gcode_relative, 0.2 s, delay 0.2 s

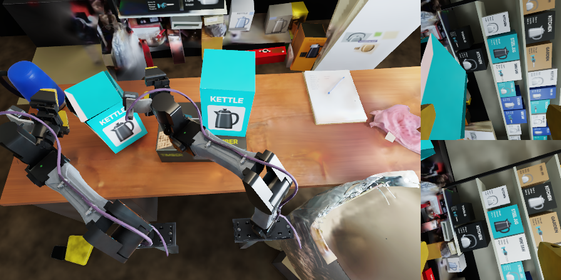R 402 146 358, 90 43 -2, 15 -25 96, 89. L 330 400 374, 99 -3 -10, 9 -22 97, 88. Camera -118 -27 966, 46 -1 -89, -5 -100 -1

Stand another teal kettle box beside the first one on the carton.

T1 G91 G1 X25.8 Y23.7 Z-43.4 A-5.1 B-0.2 C6.2 S88.3
T2 G91 G1 X6.7 Y7.8 Z-39.9 A-8.0 B4.6 C-0.8 S88.6
